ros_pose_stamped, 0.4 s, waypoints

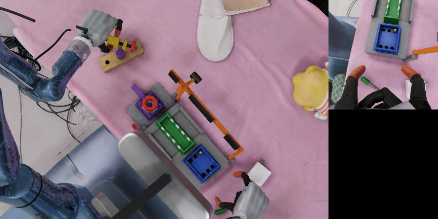R 336 -139 107, -9 45 -89, 99 16 -2, 73, tips 29 86 131, 23 148 140, 4 69 73, -14 77 68, -33 79 67. L 380 382 95, 10 -23 -97, 92 40 0, 28, tips -18 94 117, -2 120 149, 7 71 81, 25 77 72, 45 80 77. Camera 223 -9 1374, 10 11 -99, 74 -67 0
right_pose: {position: {x: 0.3356, y: -0.1393, z: 0.1068}, orientation: {x: -0.634, y: -0.738, z: -0.143, w: 0.185}}
right_gripper: {position: 0.0729}
right_thumb: {thumb_x: 0.0293, thumb_y: 0.0860, thumb_z: 0.1309}
right_index: {index_x: 0.0226, index_y: 0.1481, index_z: 0.1405}
right_middle: {middle_x: 0.0036, middle_y: 0.0691, middle_z: 0.0734}
right_ring: {ring_x: -0.0136, ring_y: 0.0773, ring_z: 0.0675}
right_little: {little_x: -0.0325, little_y: 0.0794, little_z: 0.0673}
left_pose: {position: {x: 0.3799, y: 0.3823, z: 0.0948}, orientation: {x: 0.545, y: 0.829, z: -0.069, w: 0.107}}
left_gripper: {position: 0.0283}
left_thumb: {thumb_x: -0.0176, thumb_y: 0.0943, thumb_z: 0.1170}
left_index: {index_x: -0.0025, index_y: 0.1197, index_z: 0.1487}
left_middle: {middle_x: 0.0070, middle_y: 0.0713, middle_z: 0.0806}
left_ring: {ring_x: 0.0247, ring_y: 0.0768, ring_z: 0.0716}
left_little: {little_x: 0.0450, little_y: 0.0796, little_z: 0.0771}

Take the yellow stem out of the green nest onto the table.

right_pose: {position: {x: 0.3357, y: -0.1392, z: 0.1069}, orientation: {x: -0.634, y: -0.737, z: -0.143, w: 0.185}}
right_gripper: {position: 0.0794}
right_thumb: {thumb_x: 0.0292, thumb_y: 0.0864, thumb_z: 0.1307}
right_index: {index_x: 0.0226, index_y: 0.1479, index_z: 0.1405}
left_pose: {position: {x: 0.4115, y: 0.4647, z: 0.0659}, orientation: {x: 0.479, y: 0.868, z: -0.062, w: 0.114}}
left_gripper: {position: 0.0000}
left_thumb: {thumb_x: -0.0176, thumb_y: 0.0942, thumb_z: 0.1173}
left_index: {index_x: -0.0025, index_y: 0.1196, index_z: 0.1487}
left_little: {little_x: 0.0451, little_y: 0.0796, little_z: 0.0772}
